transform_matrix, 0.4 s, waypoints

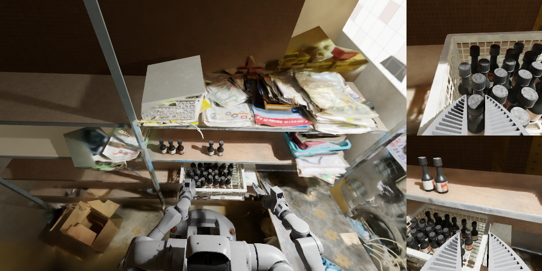R 391 -297 54, 84 27 -47, 31 -95 0, 43. L 514 103 -196, 80 -6 -59, -7 -100 0, 25. Camera -80 31 1075, 62 -1 -79, 2 -100 3
right matrix: 0.451 0.305 0.839 0.391 0.144 -0.952 0.269 -0.297 0.881 -0.001 -0.473 0.054; gripper: 0.043
left matrix: 0.592 -0.072 0.803 0.514 -0.043 -0.997 -0.059 0.103 0.805 0.000 -0.594 -0.196; gripper: 0.025

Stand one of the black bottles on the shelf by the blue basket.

right matrix: 0.452 0.305 0.838 0.391 0.143 -0.952 0.270 -0.296 0.881 -0.002 -0.474 0.054; gripper: 0.044
left matrix: 0.583 -0.071 0.810 0.515 -0.041 -0.997 -0.058 0.104 0.812 0.001 -0.584 -0.189; gripper: 0.016
